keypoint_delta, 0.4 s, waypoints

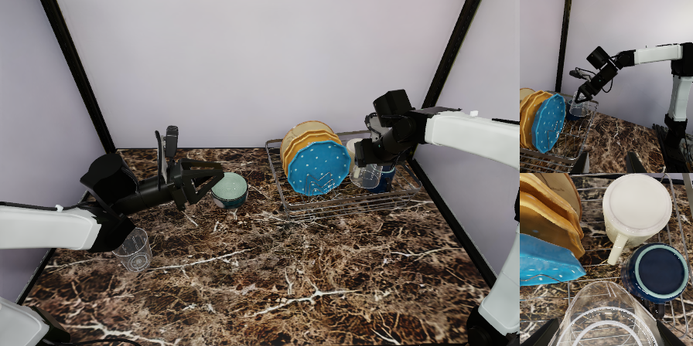R 306 495 633, -2 82 58, 100 -3 8, 72. L -85 372 439, 94 -16 29, 25 -21 -94, 31. Camera 667, 0 65 76, 100 0 0

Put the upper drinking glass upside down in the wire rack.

R495544500542498504459499499 L500500500501499496499501504
